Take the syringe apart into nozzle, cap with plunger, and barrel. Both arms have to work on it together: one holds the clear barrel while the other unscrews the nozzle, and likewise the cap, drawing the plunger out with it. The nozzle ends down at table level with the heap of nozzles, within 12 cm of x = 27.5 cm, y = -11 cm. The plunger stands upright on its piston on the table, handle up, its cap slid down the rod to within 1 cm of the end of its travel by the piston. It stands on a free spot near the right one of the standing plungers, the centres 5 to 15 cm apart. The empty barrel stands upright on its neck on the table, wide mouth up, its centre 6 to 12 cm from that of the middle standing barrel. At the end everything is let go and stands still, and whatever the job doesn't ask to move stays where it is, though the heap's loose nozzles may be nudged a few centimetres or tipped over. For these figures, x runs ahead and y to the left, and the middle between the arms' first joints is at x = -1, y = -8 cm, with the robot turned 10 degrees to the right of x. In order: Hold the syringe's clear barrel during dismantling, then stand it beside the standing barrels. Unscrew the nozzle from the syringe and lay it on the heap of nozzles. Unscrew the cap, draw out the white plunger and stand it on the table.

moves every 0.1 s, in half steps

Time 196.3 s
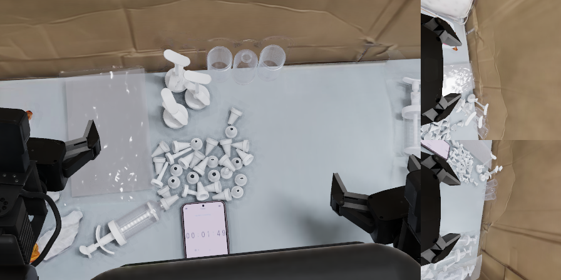C579 R558692279481559579597500523107e580628156 L443692297506559580600500492107e442649169

L500500500498472462465
L500500500493444424465
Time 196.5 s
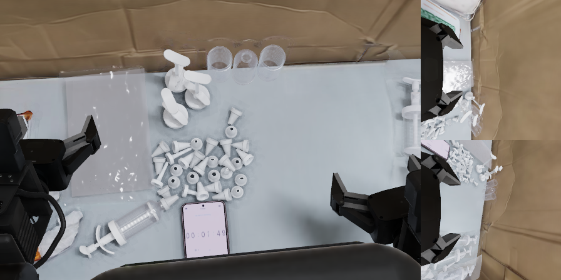C579 R558692279481559579597500523107e580628156 L444692297508559580598482504090e446650170

L494496502492432412473e534504505
L486500499490430409491
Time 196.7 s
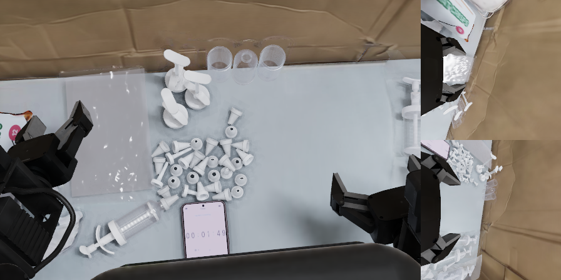C579 R558692279481559579597500523107e580628156 L444691298507558581587456523073e449650170

L488504497490426401500
L488510495489422393500
